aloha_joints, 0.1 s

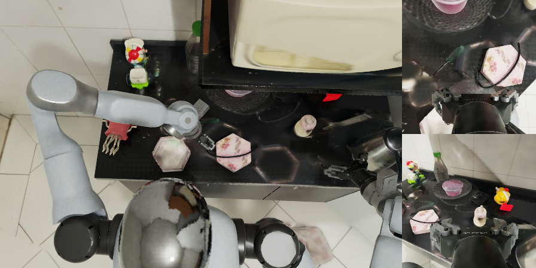R joints -142 49 111 121 53 -31 -50, 293 -469 244, 75 30 -59, 37 -93 0, 102. L joints 143 68 -89 -109 -150 30 -40, 370 -48 73, 10 -23 -97, -64 -76 12, 102. Camera -16 -47 1217, 34 1 -94, 4 -100 1
[2.502, 1.180, -1.548, -1.911, -2.618, 0.526, -0.704, 1.00, -2.486, 0.851, 1.935, 2.110, 0.929, -0.546, -0.873, 1.00]

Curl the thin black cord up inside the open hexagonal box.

[2.534, 1.210, -1.577, -1.880, -2.647, 0.528, -0.718, 1.00, -2.486, 0.851, 1.935, 2.110, 0.929, -0.546, -0.873, 1.00]
